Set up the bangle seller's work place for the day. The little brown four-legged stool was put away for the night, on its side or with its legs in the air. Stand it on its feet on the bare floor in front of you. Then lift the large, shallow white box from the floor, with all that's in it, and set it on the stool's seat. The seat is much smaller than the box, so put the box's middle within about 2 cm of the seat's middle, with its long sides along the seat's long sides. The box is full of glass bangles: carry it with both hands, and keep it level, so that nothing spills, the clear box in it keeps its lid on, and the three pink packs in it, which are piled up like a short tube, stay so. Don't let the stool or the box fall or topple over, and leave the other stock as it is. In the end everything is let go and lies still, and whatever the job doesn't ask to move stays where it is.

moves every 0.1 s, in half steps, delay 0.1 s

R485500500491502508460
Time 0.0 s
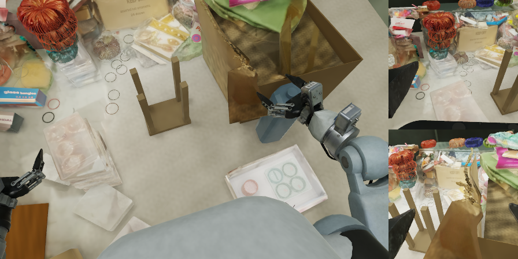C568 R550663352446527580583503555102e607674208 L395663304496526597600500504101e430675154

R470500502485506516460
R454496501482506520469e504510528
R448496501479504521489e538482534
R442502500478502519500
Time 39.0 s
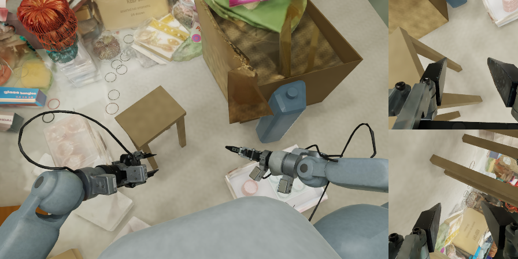C568 R534745328425552540438422486047e634630275 L474709304560571537505543410044e382662201

R572528496501492475500 L559536498501524511500
R569526491500492477500 L559538496501524511500
R571526493502492478500 L559538496501522511500
R573524492503492476500 L560540495501522511500
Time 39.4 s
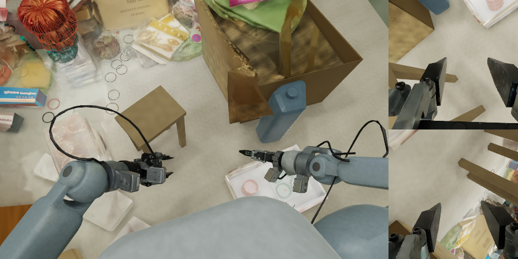C568 R547750326432563537428433482047e636625273 L485717304559575528487544411044e388670213

R573524492501492475500 L560542493501524511500
R571522492500492477500 L559542492501524511500
R571522492500492477500 L559542492503524511500
R576522491500492477500 L559544490503524511500
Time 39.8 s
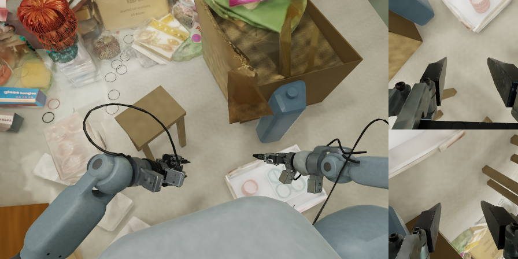C568 R559754324439572534421443478047e637621271 L495724303558579521471544415044e393675222

R573520492500492477500 L558546488503522511500
R575520493502492478500 L556546487503522511500
R574518490502492478500 L556548485503522511500
R576520489500492477500 L556548485502522513500
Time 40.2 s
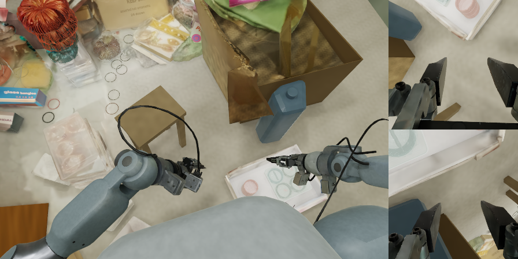C568 R573758322449580531414455473047e638617269 L506733301554583515454543422044e401679230

R548512491500494485500 L534530489502514509500
R548510491500496485500 L534530489502514507500
R562514489499494481500 L539542488505518512500e526502541
R575518484500492477500 L554550478504522514500e537504550
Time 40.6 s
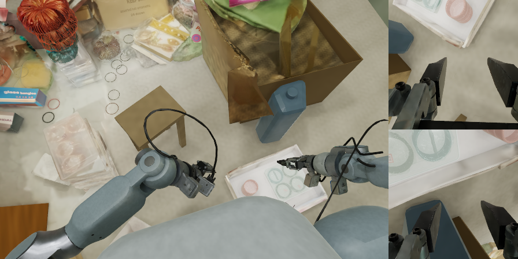C568 R585761320458586529411467470047e638615268 L516741298549587510441541431044e408682238

R550512492500494485500 L531532488504514509500
R549510489500494485500 L530534484502514509500
R562512489501492482500 L536546483505516512500
R579514486500494477500 L550554473507520512500
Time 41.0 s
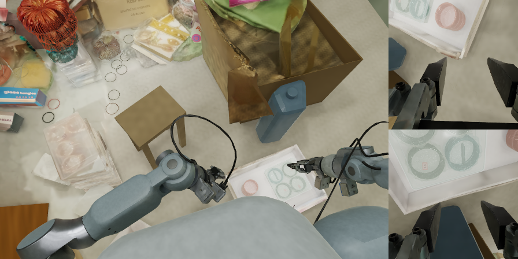C568 R596763318466590528409476466047e638613267 L523748295543590508431539439044e414683245

R551510490500496485500 L528536481504514509500
R548508491500494485500 L525536478504514509500e523496530
R560510488499492481500 L528544477507516512500e530498534
R570510487499494481500 L534550468506518514500
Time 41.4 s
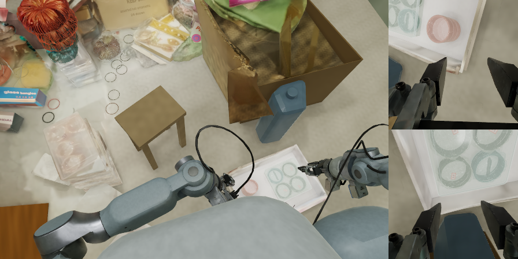C568 R605765316474593527408485463047e639611266 L529755291538592507423536447044e420684249

R553508490500496485500 L523536478504512509500
R544506492501496488500 L513530483502510507500
R538506492501494488500 L509528484504508507500
R538504492499496489500 L512524481504508507500
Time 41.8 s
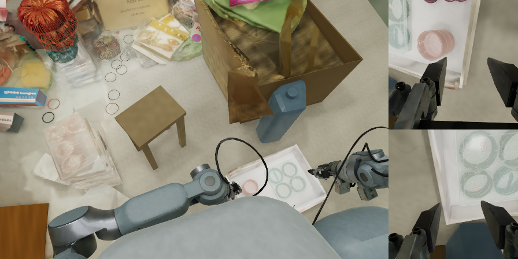C568 R613766314480594527408492461047e639611266 L532761288533594507417533455044e425685252

R531504494500496492500 L511520482503506505500
R528502498500496492500 L506518487501504504500
R524502497500498492500 L505516489501504504500e509496513
R521502498500498494500 L505512489e508494515
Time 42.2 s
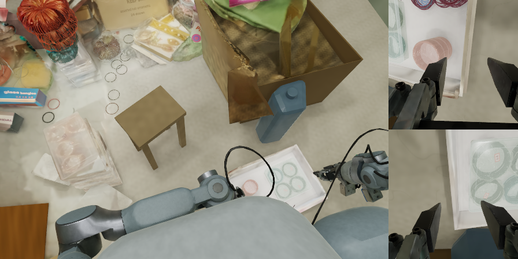C568 R618767313484595526409496460047e639610266 L534765285530595507414531458044e428685253

R520502497500496494500 L504512493501504502500
R521502498500496494500 L504512493501504504500
R519502499 L506510495
R515500500 L502504499
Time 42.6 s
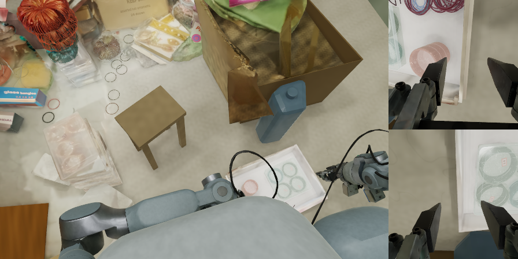C568 R620767312486596526409498459047e639610266 L536766283529595507413529460044e429685254

R508500500
R504500499
R504500499
R504500499
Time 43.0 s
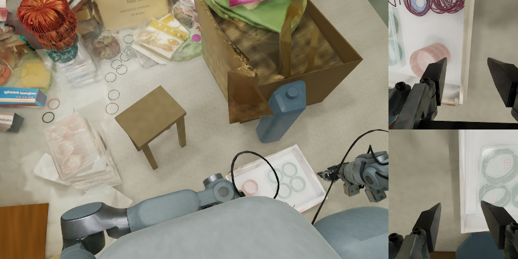C568 R621767312486596526409498458047e639610266 L535766283529596507413529460044e430685254

R503498503
hold
hold
hold
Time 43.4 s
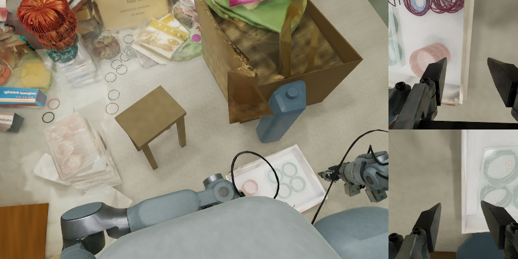C568 R621767312487596526409499458047e639611266 L535767283529596507413529460044e430685254

hold
R491522502500502500475 L504522501501502502500
R482542503500504500475 L506544502499504502500
R477562508500502500482 L513564498
R488566511500502500495 L513568500
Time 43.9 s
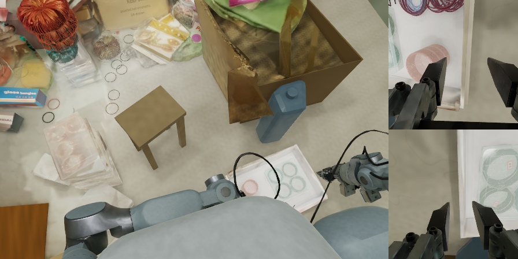C568 R618774313487596526409499459024e638616268 L537773284528596507412529462044e433686254

R494560513 L513560498499502502500
R500536508 L506538500
R500530506 L506530500
R500530506 L508530500e519512485
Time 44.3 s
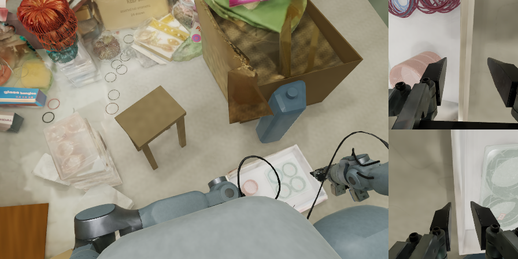C568 R617784316488596526408499460023e636625272 L539783285527596507412528463044e437688253

R496530505 L509530498e520514483
R498524506 L509524496
R499520504 L508518500
R497518503 L506514500
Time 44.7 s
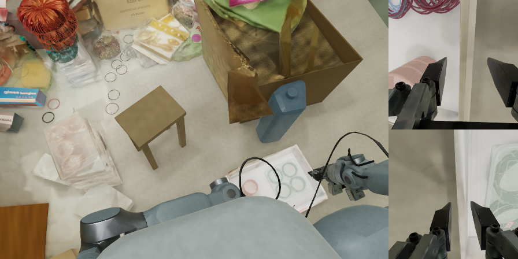C568 R617788317488596526408499460023e635629273 L540788285527596507412528462044e440689251

R499518502 L506514500
R499516504 L507514498
R499516502 L505516497
R498512501 L505510497
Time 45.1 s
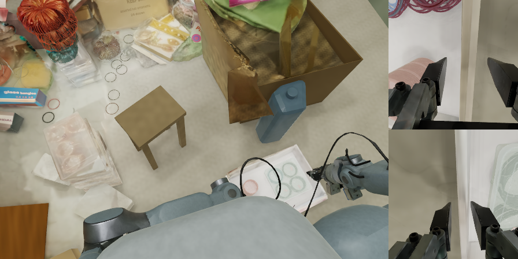C568 R617790318488596526408499460023e634632274 L541790285527596507412528462044e442690251

R498506499 L503504497e507506490
L505500497e505506489
L504500495
hold
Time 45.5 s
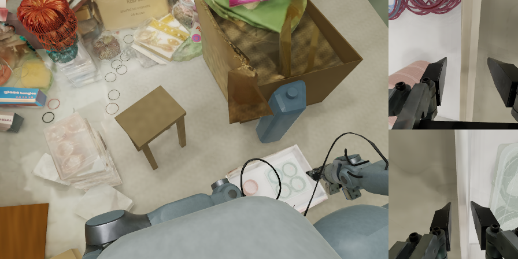C568 R617791318488596526408499460023e633632274 L541791285527596507412528462044e442690250

hold
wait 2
R498500499500500500477 L500500500500500500460
R500500500500500500477 L500500500500500500460
R500500500500500500486 L500500500500500500467
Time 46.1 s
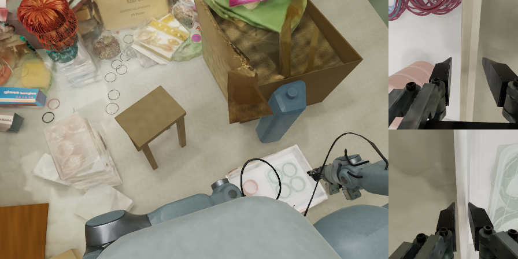C568 R616791317487596526408499460008e633633274 L541791285527596507412528462013e442691250

R500500500500500500492 L500500500500500500487
R500500500500500500492 L500500500500500500495
R500500500500500500492 L500500500500500500495
L500500500500500500495
R500492500 L500492500
R498484499 L500484500
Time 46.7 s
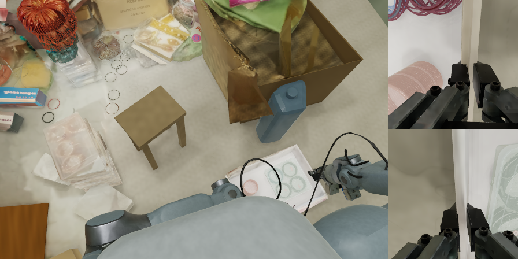C568 R616791317487596526408498460008e634632274 L541791284527596506411527462006e442690250

R499470502 L503468503
R507460504 L510454507
R508472507 L512464510
R508488509 L510480509
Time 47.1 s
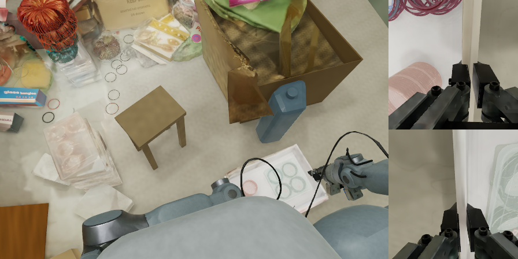C568 R615786316486596526408498460008e635628273 L540786284526596506411526463005e441690250

R507496506 L508488507
R508496507 L510488507
R508496507 L510488507
R508496507 L510488507
R509496505 L510490507
R508498502 L509492505
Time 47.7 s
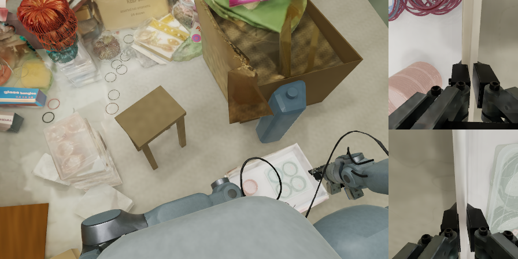C568 R615785317486596526408498460008e635627273 L540785284526596506411527462006e440690250

R506500502 L507494504
L505496504
L504498501
hold
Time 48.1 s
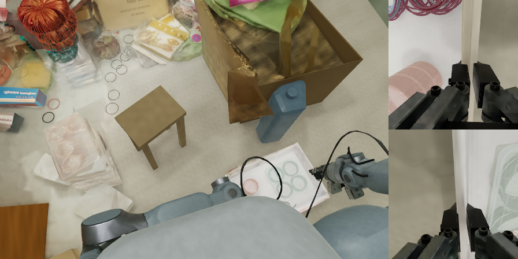C568 R616785317487596526408499460008e635627273 L541785285527596506411527462006e439690250

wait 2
R476492497 L478492498
R452486494 L452486494
R429476494 L429480492
R424472490 L426476491
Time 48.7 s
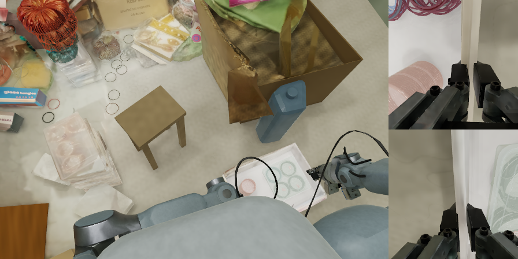C568 R607782316488596526408500460009e636626272 L532781283528596507412528462006e431688249

R434472489 L436476490
R435470487 L437474488
R432464484 L433470487
R427462485 L429466486
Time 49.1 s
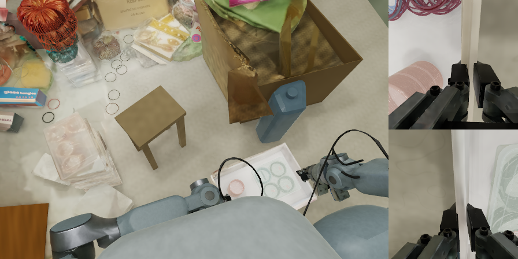C568 R597777314488596526408500460009e636624272 L522776282528596507412528462006e421686246

R446472491 L449478489
R434462485 L436466485e446482472
R412444479 L412450479e422470461
R393432475 L395438476
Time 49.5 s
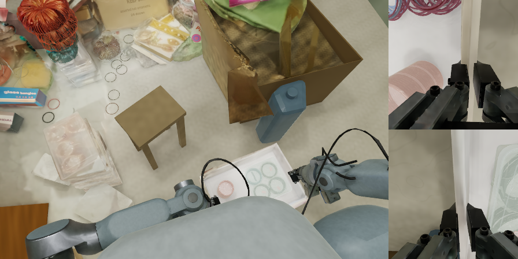C568 R585770311488596526408500460009e637621271 L509768279528596507412529463007e408680241

R395428476 L398434477
R397424476 L398432477
R398422479501500502491 L400430479
R398420479 L402428480
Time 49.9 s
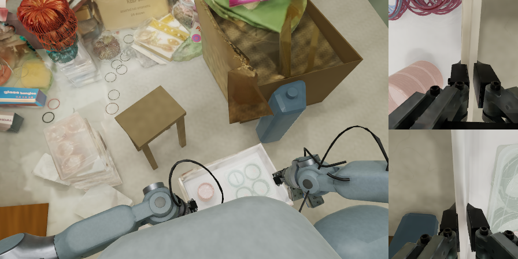C568 R564754306489596526408500461009e636621272 L488752274528596507412529462007e389667231

R397420481 L401426482
R398418485 L401424482
R400418487 L403424484
R401416490e484554518 L404422487
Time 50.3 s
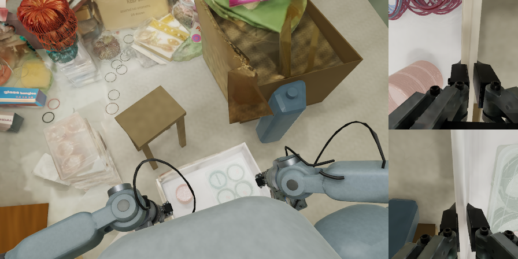C568 R548740302489596526408500461009e634626274 L473739271528596506412529462007e377653221

R402414492e476568524 L405422489
R404414495 L406422493
R402414499 L406422495
R404414507 L408422502
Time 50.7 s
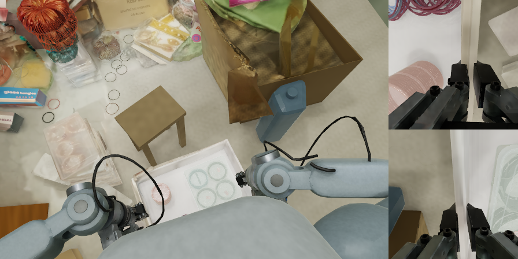C568 R531725300489596525408500461009e627637283 L455723268528596506412529463007e370635207

R407416512 L411424505e494424427
R422428517503496505491 L424436509501496502494
R434440518503494503491 L439448509
R428434525501494502491e420404616 L433444514499494502494
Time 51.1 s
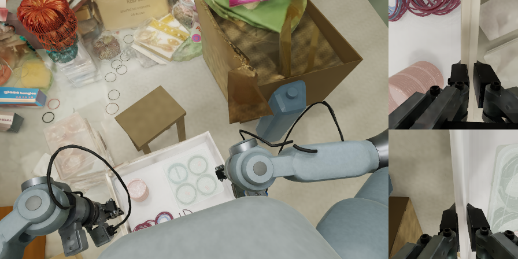C568 R517711302488596525408499460009e613640300 L442710269528596507412528462007e368621195

R415422536503494503491 L420432523499494502494
R410418557505492504491 L417428541501492502494
R412424566503492503491e426424562 L422432546501490502494
R430442569503492503491e449434539 L438450549502490501495
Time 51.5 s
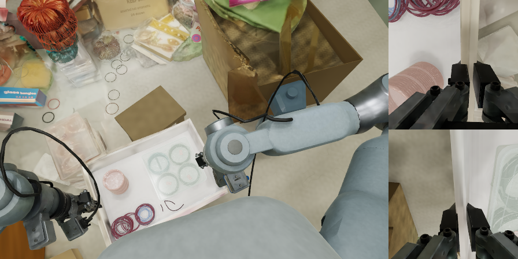C568 R502697310488596524410500456009e600626316 L428696274527596507413527459006e369616191

R445458567503492503491 L453464549500490500495
R457470560501494502491 L464474544498490499495
R469478541e482456511 L472482531500492500495
R474486545501496502491e487450509 L479488536500492500495
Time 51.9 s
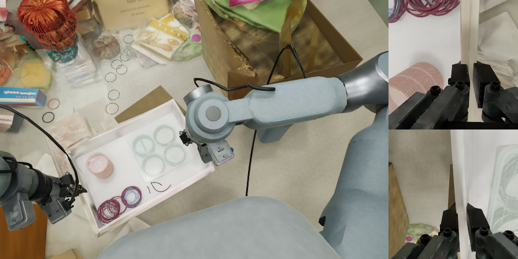C568 R494691322486596525412499452009e593617320 L422690283526596509415527455006e368619195

R477490558500492500491 L483494543498492499495
R473490571499494502491 L482492555501490498495
R478494546 L483494537501492498495
R484500547499496502491e489462503 L489498538498492499495
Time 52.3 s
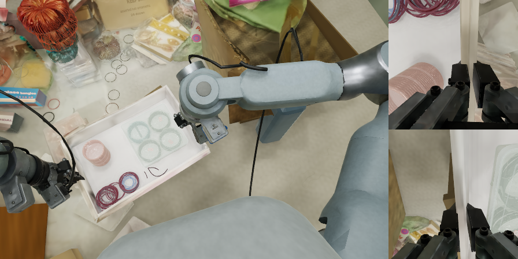C568 R490690333485596524414499449009e591611321 L420689291526596510417528452006e367623202

R485504560500492500491e489456503 L493504546498490499495
R486504575502492501491 L496508557501490498495
R489504547 L493506538500492500495
R493512546499496502491 L498512537498492499495
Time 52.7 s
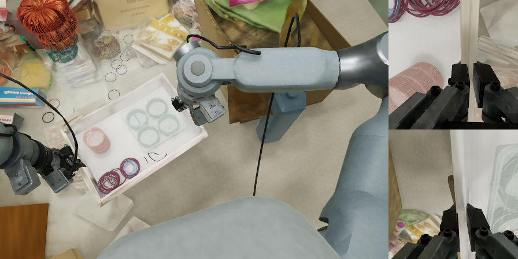C568 R489691346483596524417500444009e590607322 L421690300525596512419528448006e367626211

R494520557499494502491e488492505 L499518546498492499495e500498544
R495524567499494502491e486490506 L503522555498490499495e501496552
R495512546 L500514537498492499495
R497516545500496500491 L501518538498494499495
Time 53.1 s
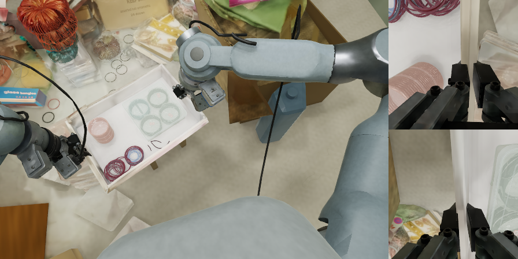C568 R489694357482596523419499441009e588607323 L423694309525596512421527444006e368627219

R496524555500494500491 L504526545500492500495
R499522546e484490506 L503522538500492500495e503492534
R499526539498496501491e482484505 L503526534498494499495e503488532
R500528544500494500491 L501526538498494499495
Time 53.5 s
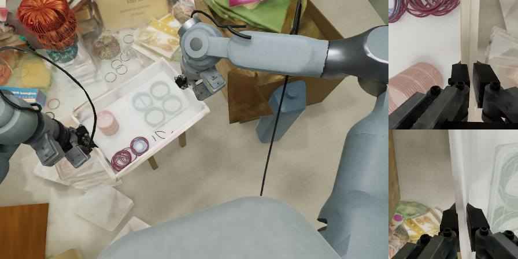C568 R490699367481596522422499438009e586606323 L426698316524596513423527442006e369629226

R502528542 L504528537498494499495
R500522529500498500491e477470506 L501522525500494500495
R499522518e480470505 L499524516e500490513
R499522510 L495524511e500486508
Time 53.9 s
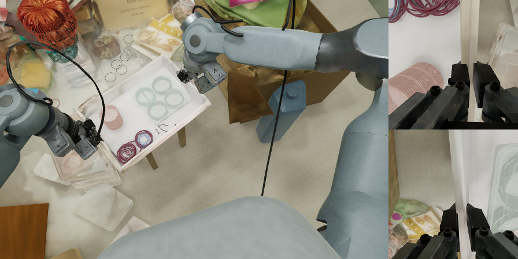C568 R490703373482596522422500437009e583603324 L428703321524596514425528440006e370629231

R496522505499498502491 L491520508
R495518503e482478503 L492518506
R496518501e476468503 L493518504
R497514503 L493516504
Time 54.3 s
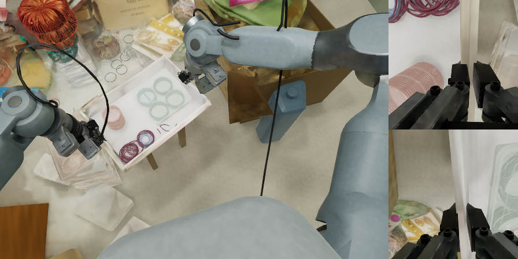C568 R491707374481596522422499437009e580600325 L428707322524596514425528440006e370628233

R497514503 L492516506e500490506
R495514503e479480502 L493516504498496499495e500488506
R494510500e473468500 L489510503
R495506496 L489506501
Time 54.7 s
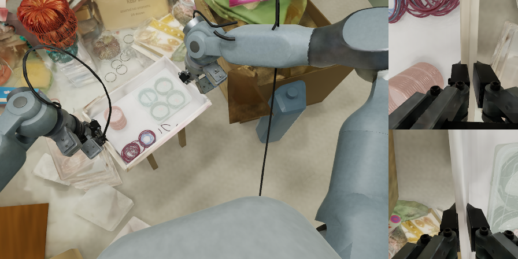C568 R491709375481596522423499437009e577597325 L428708323525596514425528440006e370627233

R495506494 L490504499
R495506494 L490504499
R495506494 L490504499
R495506494 L490504499
R495506494 L490504499
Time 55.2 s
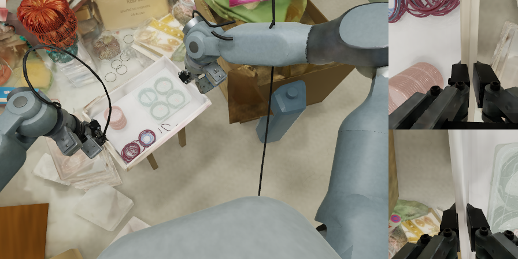C568 R491709376481596522423499437009e576595325 L428708323525596514425528440006e370627234

R495506494 L492504500
R495506494 L492504498
R495506494 L494504498
R495506494 L494504498
R495506494 L494502498
R495506494 L494502498
R495506494 L494502498
R495506494 L496502499
R496506493 L496502499
R498506493 L496502499
R497506495 L496502499
R497506495
R498506493
R498506493
R498506493
R498506493
R498506493
R499504498500498500515 L496502499499500502535
R501504502500498500515 L496500499499500502535
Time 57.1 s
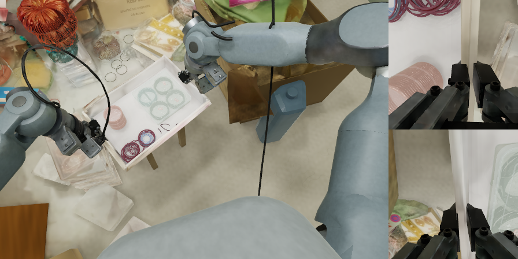C568 R491709376481596523423499437010e576594325 L427709323524596514426528439011e370627233

R502504501498498499513e488484499 L502500499500500500528
R497502495e488484499 L512498501501502498509
R495478494 L511476499
R496456493 L509454496
